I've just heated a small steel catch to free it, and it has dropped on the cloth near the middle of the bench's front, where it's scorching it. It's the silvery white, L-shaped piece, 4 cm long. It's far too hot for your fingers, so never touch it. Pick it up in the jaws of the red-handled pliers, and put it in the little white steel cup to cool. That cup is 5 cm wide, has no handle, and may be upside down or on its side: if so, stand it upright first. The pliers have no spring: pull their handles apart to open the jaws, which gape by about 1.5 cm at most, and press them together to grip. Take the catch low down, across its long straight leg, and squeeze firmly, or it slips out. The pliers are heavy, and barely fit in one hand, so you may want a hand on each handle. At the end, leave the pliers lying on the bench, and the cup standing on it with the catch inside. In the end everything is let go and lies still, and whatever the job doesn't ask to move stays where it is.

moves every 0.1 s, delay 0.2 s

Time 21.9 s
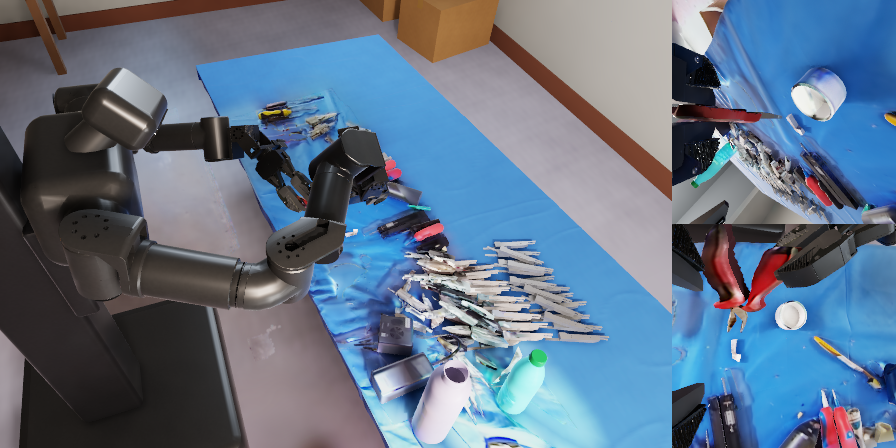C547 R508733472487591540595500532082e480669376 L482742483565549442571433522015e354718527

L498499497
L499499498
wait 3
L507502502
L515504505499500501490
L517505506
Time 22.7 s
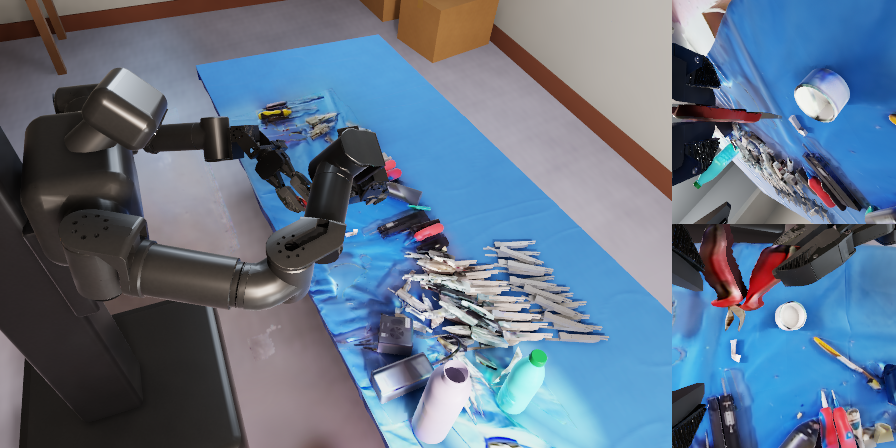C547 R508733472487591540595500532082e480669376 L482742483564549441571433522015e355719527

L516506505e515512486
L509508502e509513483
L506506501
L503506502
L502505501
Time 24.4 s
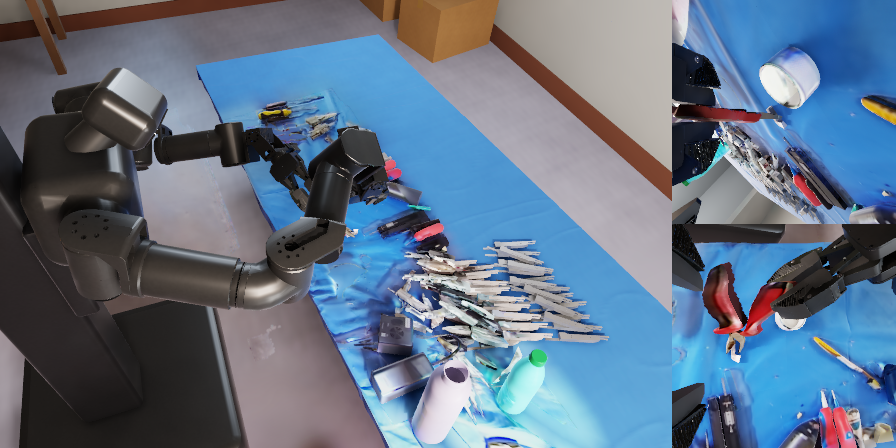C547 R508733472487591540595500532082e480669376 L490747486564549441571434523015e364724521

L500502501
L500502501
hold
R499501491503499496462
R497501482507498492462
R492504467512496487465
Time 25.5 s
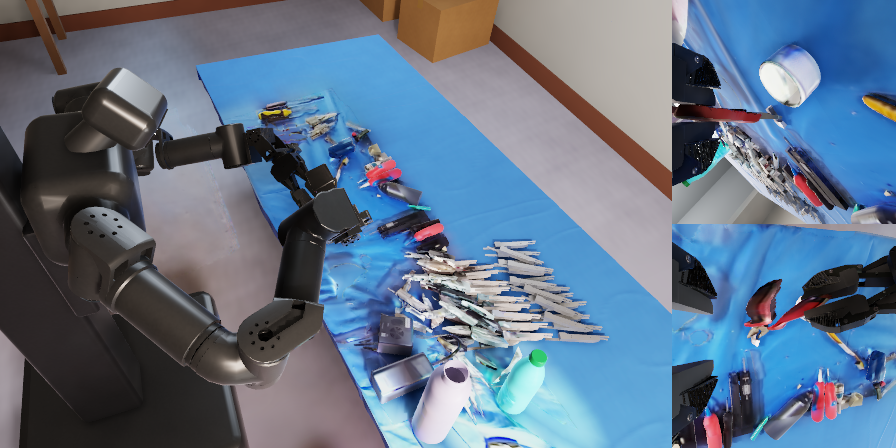C547 R506733456512577563587461531044e470678340 L491747486564549441571434523015e365726518

R460513510512496487500e479519482
R470512505508497493500e485516490
R485506502505499497500
R494505499
R497502500
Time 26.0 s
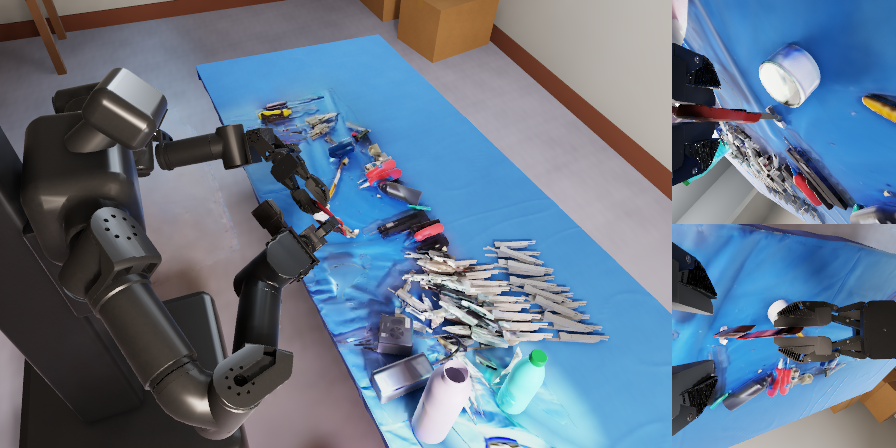C547 R492736458526555579571433523044e458685326 L491747486564548441571434523015e365726517

hold
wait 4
R501503504
R503506508 L500499500
R505510514
R507513517
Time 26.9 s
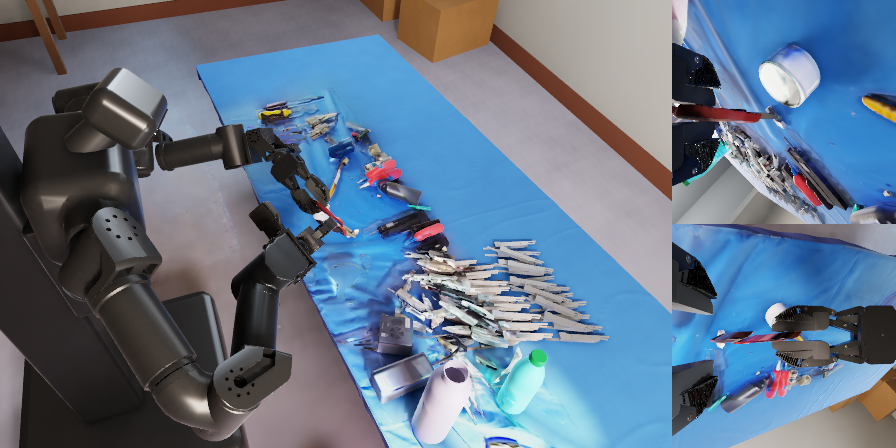C547 R491738459526554580571433522044e458686326 L491747486564549441571434523015e365727517

R507513518
R508513518 Le500504493
R508510514 Le500504493
R506508511
R504504505
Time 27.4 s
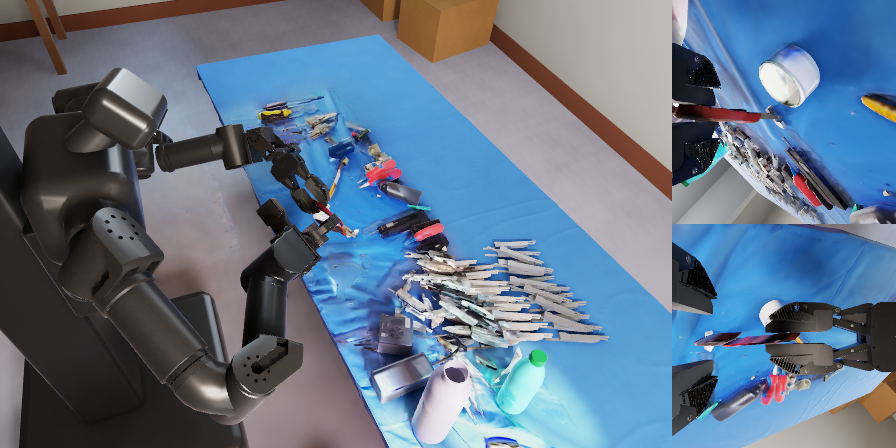C547 R494744468526554580571433522044e462692334 L491747486564549441571434523015e365727516

R502501502
R502499501
R502499501
hold
hold
hold
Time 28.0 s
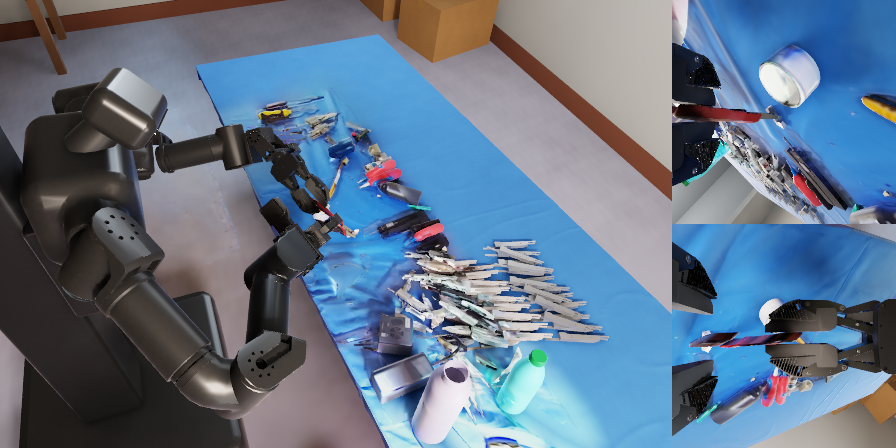C547 R495746470526555580571434522044e462693337 L491747486564549441571434523015e365727515

hold
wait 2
R500500500500499500460
R500500500500499500460
R500500499499500500464
R500500499499500500482
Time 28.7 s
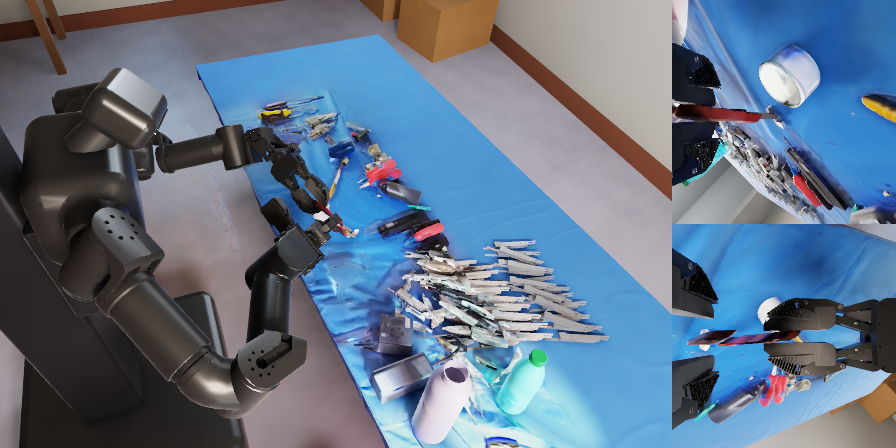C547 R495745470526554580571433523027e463693337 L491747486564549441571434523015e365728515

R500500499500500500487
R500500499500500500487
R500500500500500500487
R498500503499501500490 L500499496501498500490
R496500506497503500490 L499499492502497500490
R494499507497503499490 L499498489502497501490
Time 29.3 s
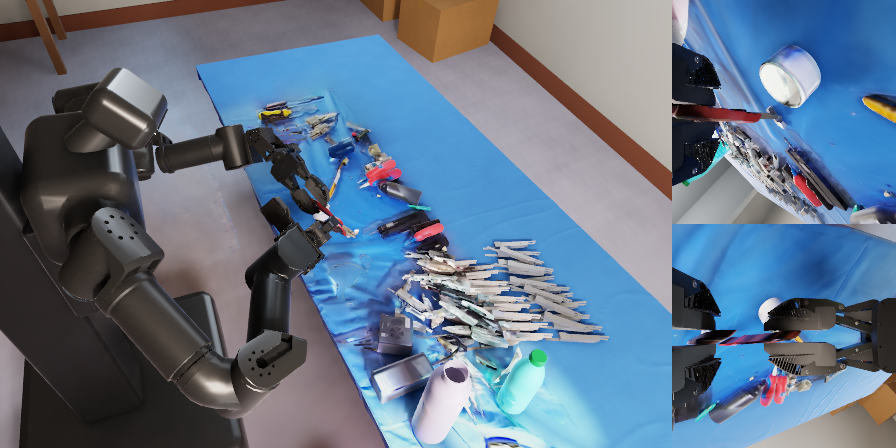C547 R495745470526555580571433523013e463693337 L491747486564549441571434523015e365728515

R493499508497502499490 L498498487502498501490
R493500507 L498498487
R493500505 L498498487
R494500504 L498498487
R494500504 L498498488
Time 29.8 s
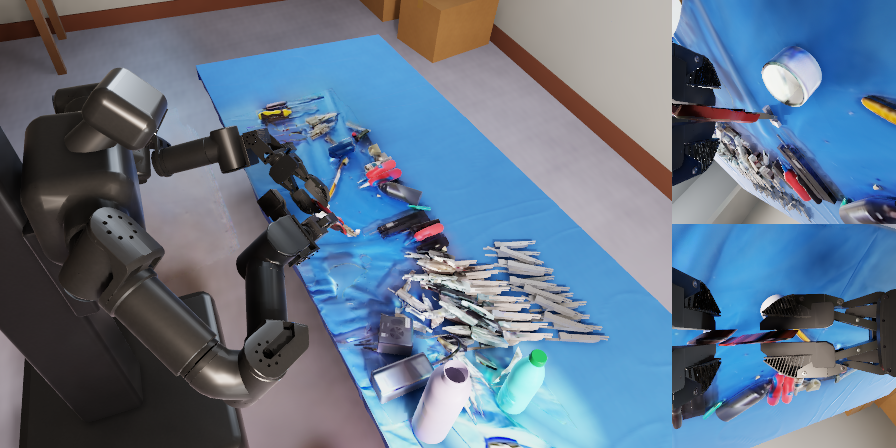C547 R495745472531558575571433522013e465694342 L491746486567552448571433524015e363729513

R493500504 L498498488
R493500504 L498498488
R494500504 L498498488
R494500504 L498498488
R493500504 L498498487
R493500505 L498498487
R493496505 L498494487
R493492505 L498490487
R493481505 L498480487499503499490
R494472505 L499471489499503499490
R495466508501496501490 L498466495498499500490
R494466510500494503490 L496467499497496502490
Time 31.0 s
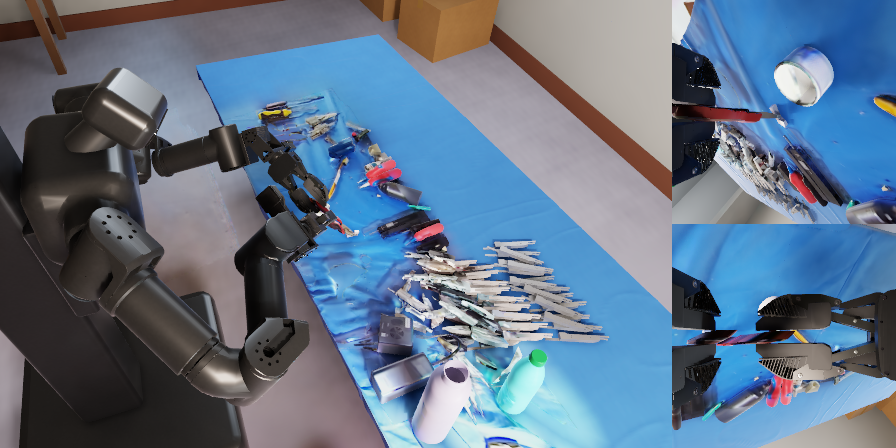C547 R494742472530559575572434523013e466693343 L490743483566553447572435523015e364729512

R491470515497489507490 L490472505494491505490
R487475521494484510490 L485477510491486508490
R485479527492481512490 L482481515490482511490
R484482530491479513490 L481484518489480512490
R486485529492480513490 L483485518490481511490e502495511
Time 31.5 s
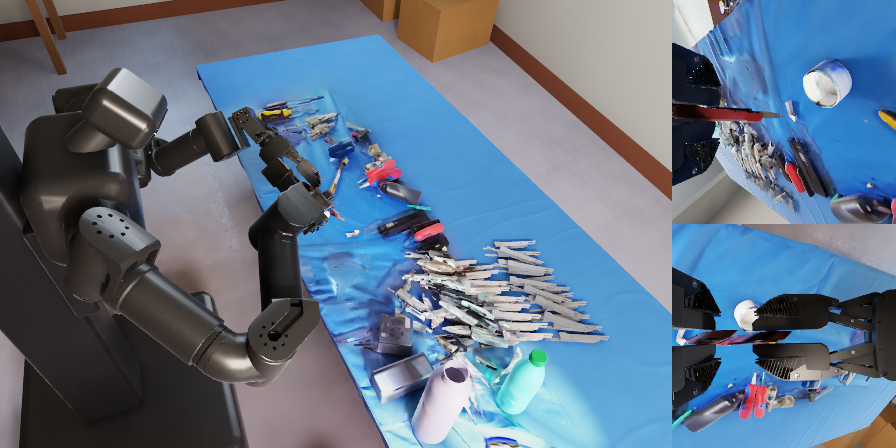C547 R490730477508569572574447542013e471685348 L485731487567557453574448542015e364730510

R487488527492482513490e511493548 L485487517491483511490e505490523
R491492520494488509490e506498538 L490490513495488508490
R495494515497493505490 L495492508497493504490
R497496507499496503490 L498495503499497501490e501494512
R498497504 L500496500e498495510
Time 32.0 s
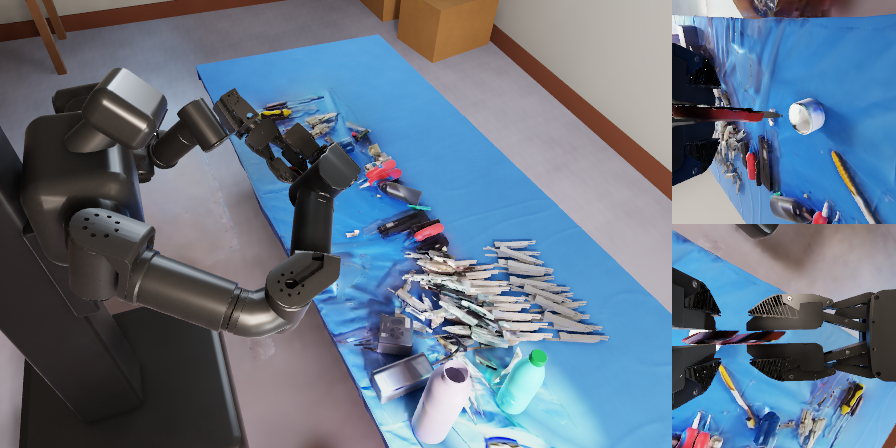C547 R483725489473576559566470569013e478680368 L477727496567564463566471570015e365728514

R498499502 L500498499
R498499502 L501498499
R498499501 L501498498
R498499501 L500498498
R498499501 L500498499
R499499501 L500498499
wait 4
R506501496500503501490 L505502499499504500490
R513503492501506503490 L510504498498507500490
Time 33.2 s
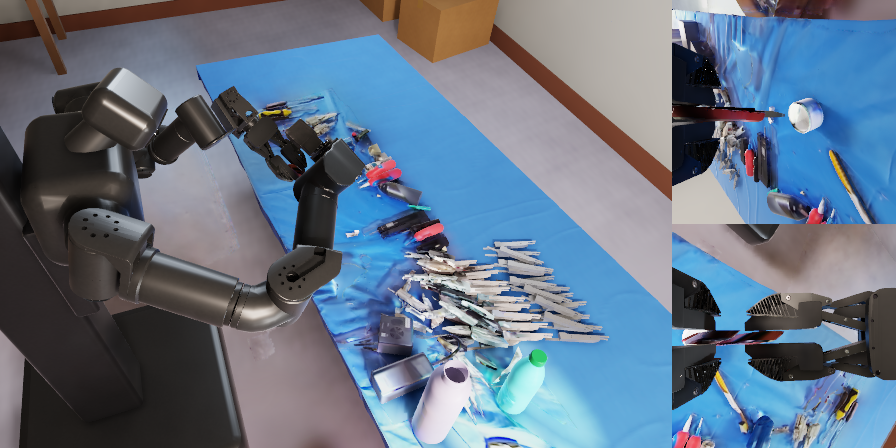C547 R483725490471576558565472570013e478680370 L476726496568564464565471571015e366727517

R524507485501512505490 L520509497497511503490
R532511481500517506490 L529512496496516505490e530484523
R537512478499519505490 L535513495496518505490e538480524
R537511477499519505490 L536513497497517505490
R537512475499519506490 L537513496497517505490
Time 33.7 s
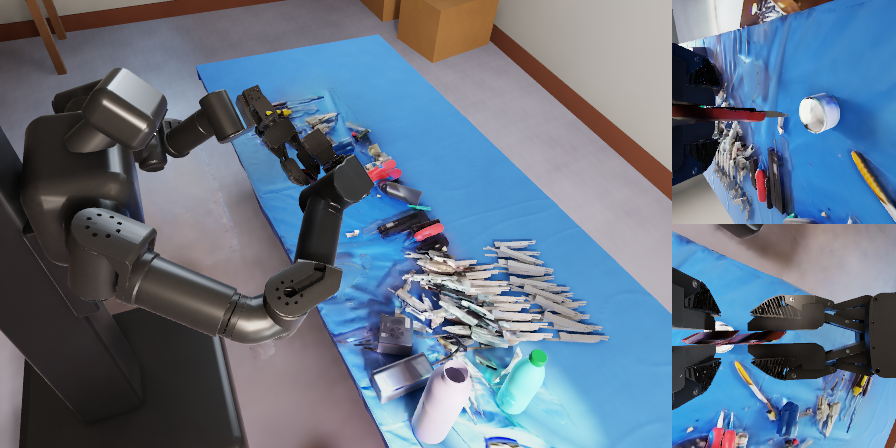C547 R492728484475573563579477557013e477683364 L486729493556564447579476556015e375723521

R537512475500519506490 L538513496497517505490
R529510480499514504490e494510490 L530510498498512505490
R521508485498510502490e496508495 L522508499500507504490
R511505492499506501490 L511505501500503502490
R505504495 L504503502
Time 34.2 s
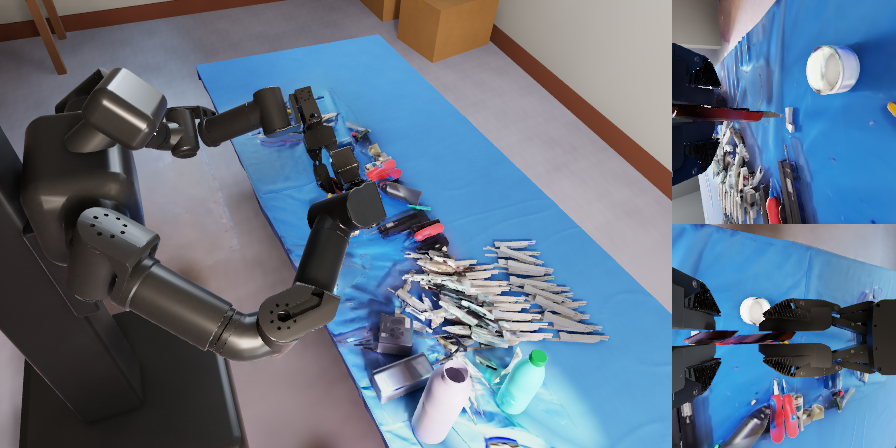C547 R507732475487572569593485533013e474686358 L502734489533564431594485531015e397715523

R503503496 L501502503
R503503496 L500502502
R503503496 L500502502
R503503496 L500502502
R502503496 L500502502
R502503496 L500502502
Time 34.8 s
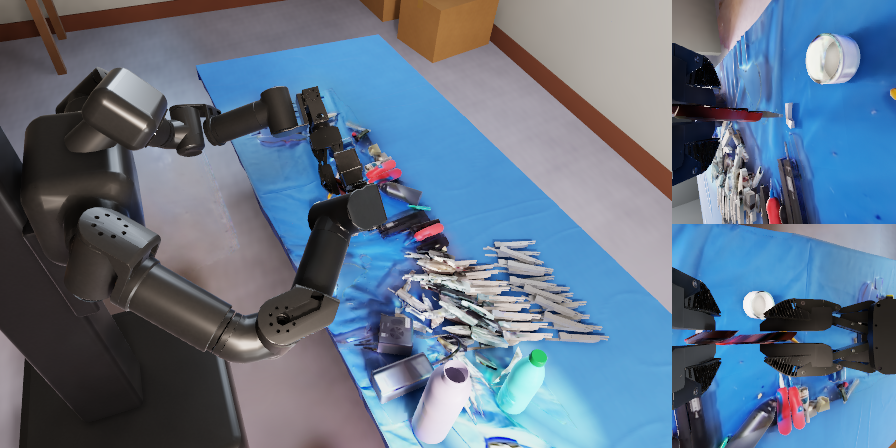C547 R508732474489572569594485530013e474687357 L504734489532564430594486530015e400713523

R502502498 L500501502
hold
hold
hold
R501503500 L501504500
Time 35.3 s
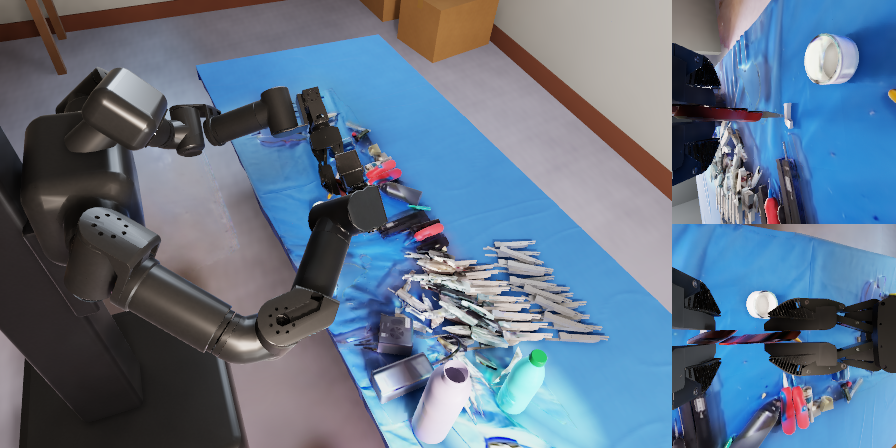C547 R509733473489572568594486530013e474687357 L504735489532564430594486530015e401713523

R503506499 L502507500
R502508499 L502509500
R501508499 L501509500
R501507500 L500508500
R501506500 L500506500
R500506500 L500506500
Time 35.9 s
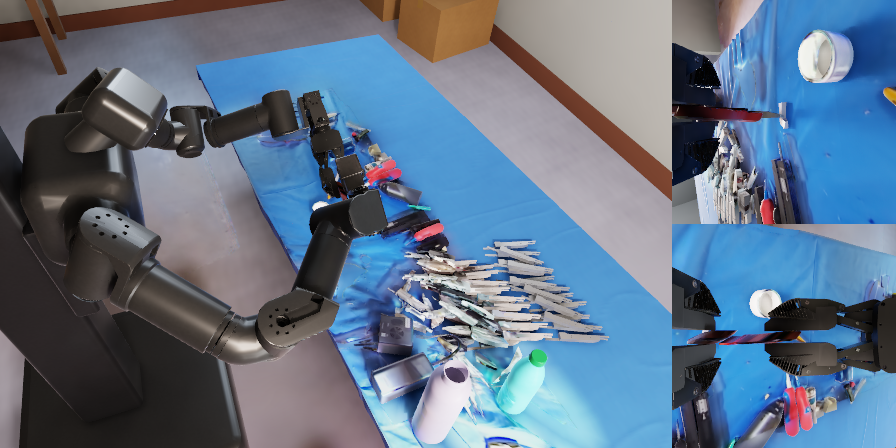C547 R509736473489572569594486530013e473688357 L504737489532564430594486530015e400713522

R500506499 L500507500
R500506499 L500506500
R499505499 L499505500
hold
hold
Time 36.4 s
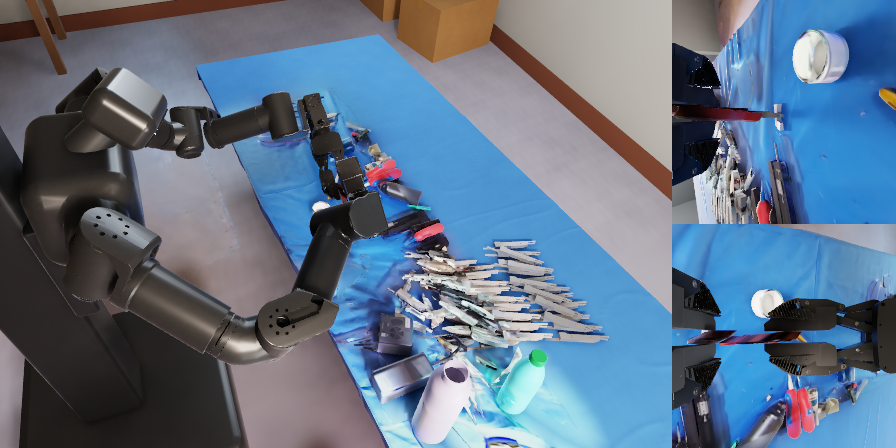C547 R509737473489572568594486530013e473689357 L504739489531564430594486530015e400714522

R501501500 L501502501
R502502500 L502503501
R501501502499500500490 L502501498502499500490
R499500505498500500490 L502500495503499501490
R498500506497501499490 L502500493503500501490
R496500507497500499490 L502499491502501501490
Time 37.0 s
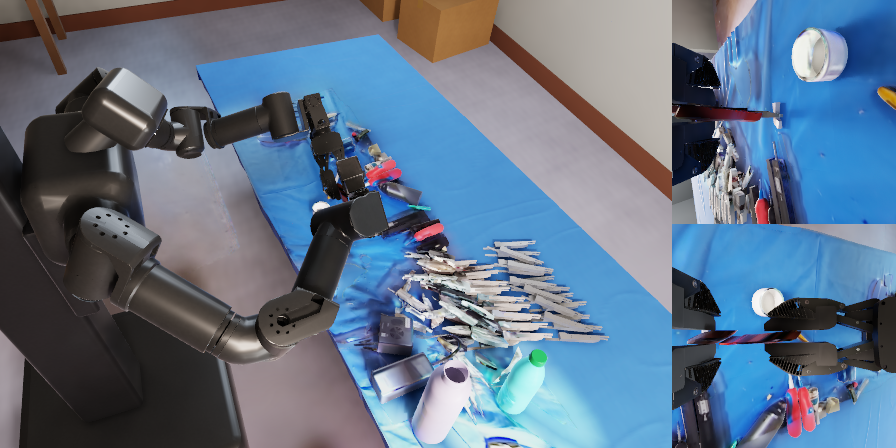C547 R510738474490573568594486530013e473688358 L505739489532565431594486531015e401714522

R495500508497500499490 L501499489502501501490
R494499509497499500490 L500499487502501501490
R494500507 L500499488
R494500505 L499500489
R494501504 L499501489
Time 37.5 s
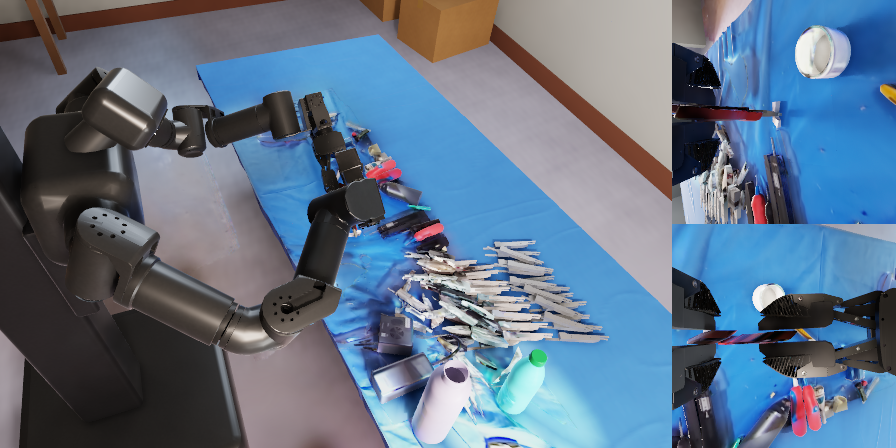C547 R510737476492577564595486529013e475687362 L506738488532569436594486532015e402713522

R494501504 L498501490
R494501504 L498501490
R494501504 L498501490
R494501504 L498501490
R494501504 L498501490
R493499507499499500490 L499499487501501501490
R492498510497499499490 L500497483503501501490
R492497510 L500496484
R491497509 L499496484499503500490
R491493508 L499493485498504500490
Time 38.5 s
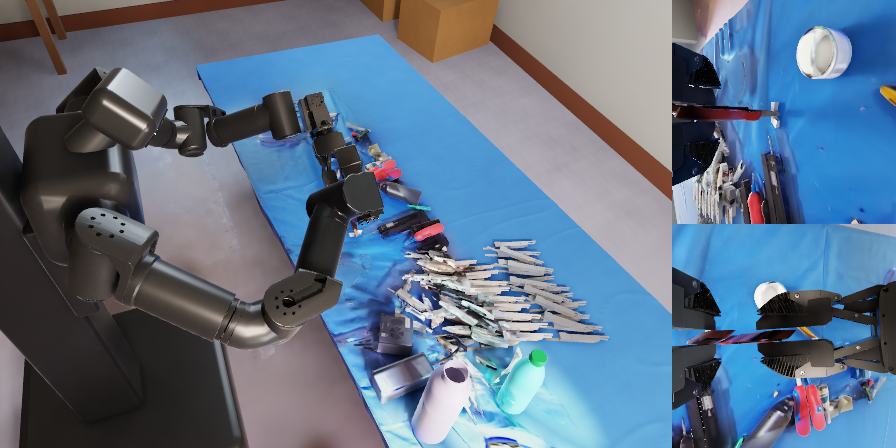C547 R511737476494579561595486528014e476685364 L507738488533572439593486533015e403712522

R491490508 L499489485498504500490e503494504
R491485509 L499484485498503499490e504493505
R490482510502498500490 L498481486499503499490
R491482509502498500490 L498481486499504499490
R491482509502497500490 L498481486498504499490
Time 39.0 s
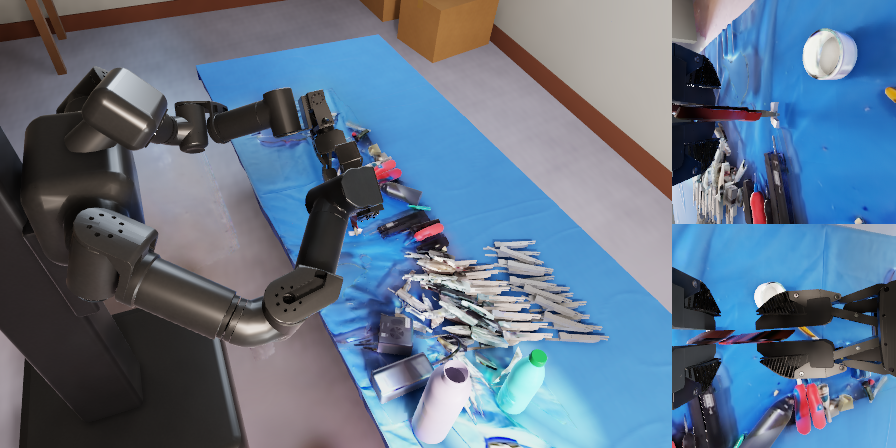C547 R511735476494580560595486528014e476684365 L507736488532573440593487534015e404710523

R491487509502497500490 L498487486498504499490
R491492509502497500490 L498492486498504498490
R490495509502497500490 L498494486498504499490
R490495509502497500490 L498494486498503499490
R490495509502497500490 L498494486498503499490
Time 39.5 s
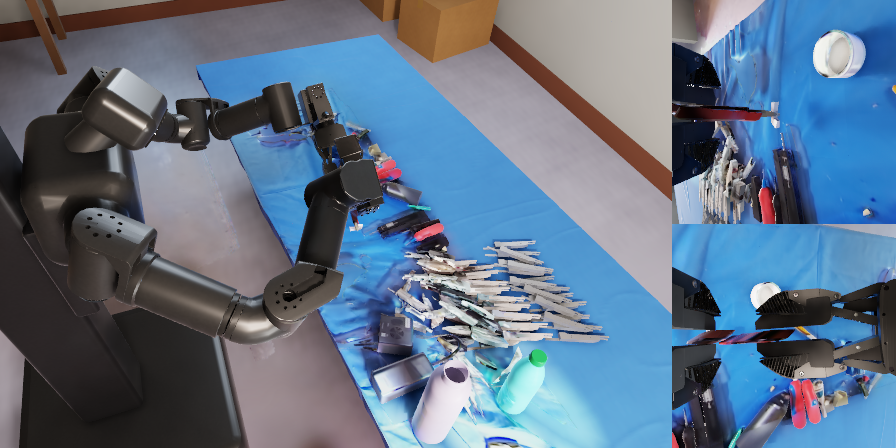C547 R511731476494580560595486527014e477682365 L507732488532573440593486533015e405709524

R490495509502497501490 L498495486498504499490
R490495509502497501490 L498495486498504499490
R490495509502497500490 L498495486498504499490
R490495509502497500490 L498495486498503499490
R486492511502496499490 L493492488499502498490
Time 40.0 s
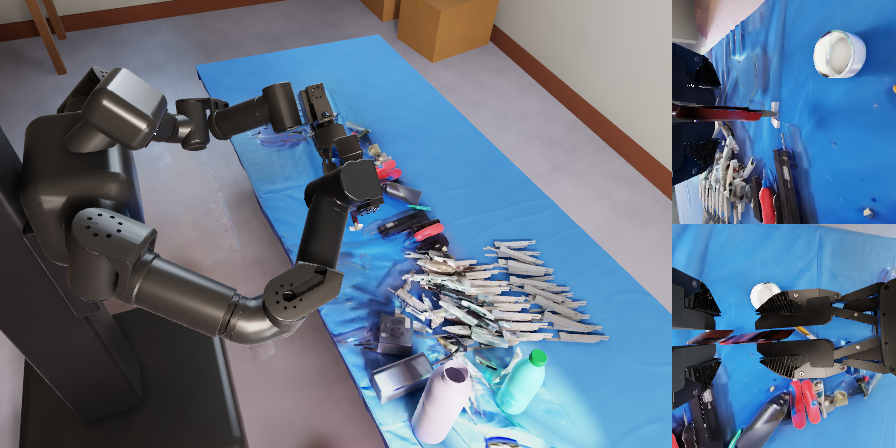C547 R511731476494580560595486527014e477682365 L507732488532573440593486533015e404709524

R482490512503495497490 L488490490499502496490
R472485516504493493490 L479486493500500492490
R464483518505491491490 L471483495501498490490
R457487520506489489490 L464488497503496488490
R454492520506488488490 L461493497503496487490
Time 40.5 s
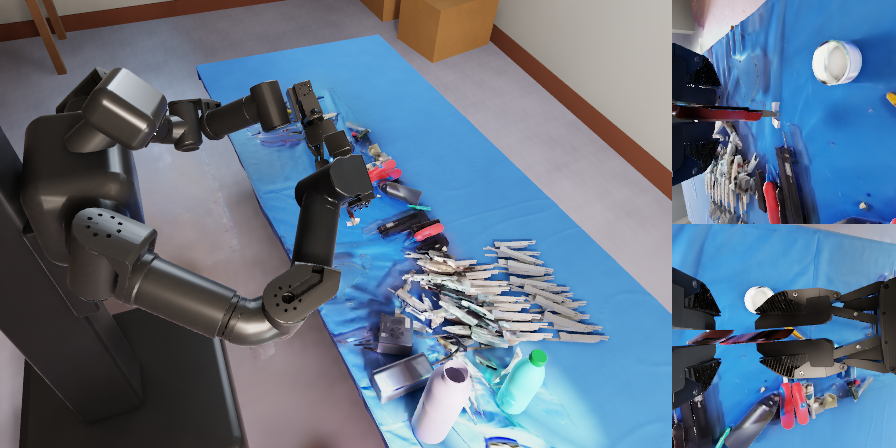C547 R506727478498579562593479531014e477682364 L502728490540572443590479537015e396712526

R449500520505487488490 L457501497503496487490
R447504520506487488490 L456506497503495487490
R447507519506487488490 L456509496503496487490
R447507518505487488490 L457508496503496487490
R456504515504489492490 L467506493501498491490e446510469
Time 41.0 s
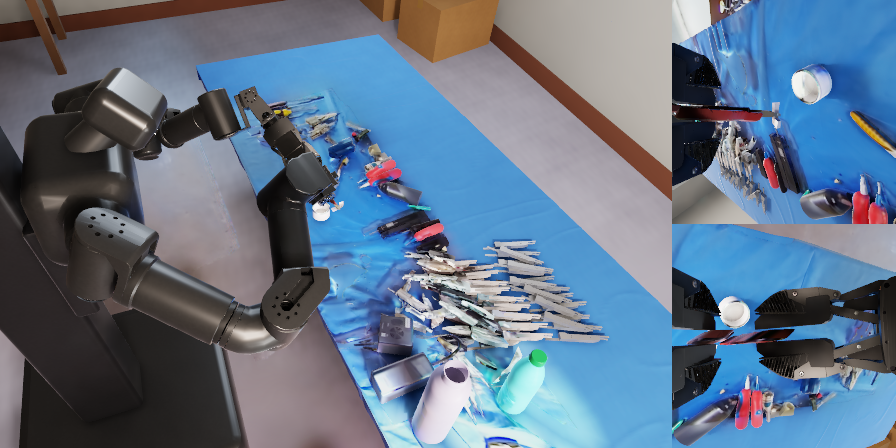C547 R490727485507573568579455541014e475685361 L484728496564564457576454546015e367720526

R466502512503492496490e497510505 L477504491500500495490e466509472
R477498510503494498490e498508504 L489499489499501497490
R482496508502496500490 L495497487498503498490
R486494507502496500490 L499496487498503498490
R486494507502496501490 L499496487498503499490
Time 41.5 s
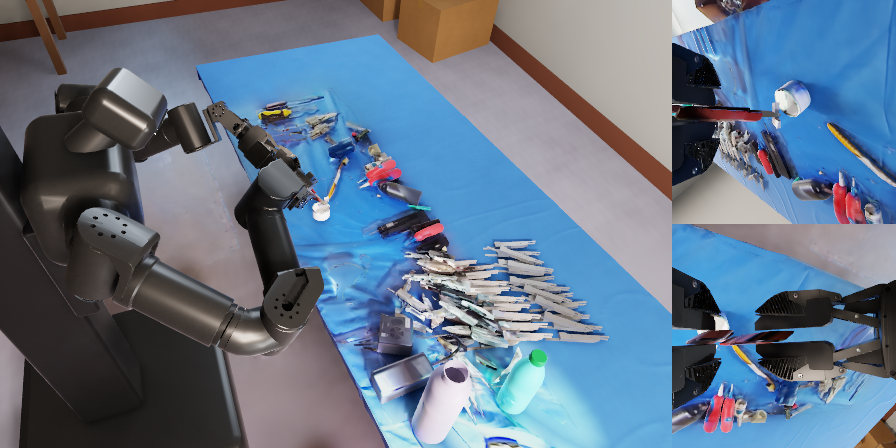C547 R479730488509570571570445546013e474689362 L473731499573558465567445549015e345723517

R486495507502496501490 L499496487498503499490
R486495507502496501490 L499495487498503499490
R486494507502496501490 L499496487499503499490
R486494507502496501490 L499496487499503499490
R486500507502496501490 L499501487498503499490
R485506507502496501490 L498507486498503499490
R484510506502496501490 L497512486498503499490
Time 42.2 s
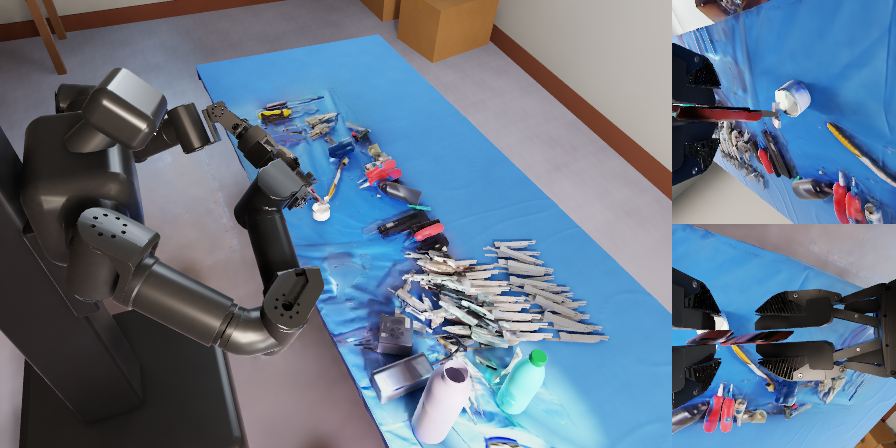C547 R479730488509570571570445546013e474689362 L473731499574558465567444549015e344723516

R483512505502497501490 L496513485498504499490
R483510505502497501490 L496511485498503499490
R484507505502496501490 L497509485498503499490
R485501506502496501490 L498503486498503499490
R486497507502496501490 L499499487498503500490e501504493
